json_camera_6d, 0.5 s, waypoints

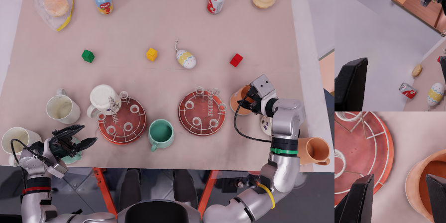R 256 -42 745, -43 -25 87, 81 -54 25, 39. L -212 60 596, 91 -38 -14, 37 61 70, 54. Camera 853, 2 -26 -97
{"right": {"position": [0.256, -0.042, 0.745], "rotation": [-0.406, -0.806, -0.430, 0.807, -0.538, 0.245], "gripper": 0.039}, "left": {"position": [-0.212, 0.060, 0.596], "rotation": [0.180, 0.691, -0.700, 0.366, 0.614, 0.700], "gripper": 0.054}}

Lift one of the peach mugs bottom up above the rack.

{"right": {"position": [0.283, -0.034, 0.746], "rotation": [-0.376, -0.841, -0.389, 0.849, -0.481, 0.218], "gripper": 0.040}, "left": {"position": [-0.210, 0.074, 0.591], "rotation": [0.194, 0.749, -0.634, 0.339, 0.555, 0.759], "gripper": 0.055}}
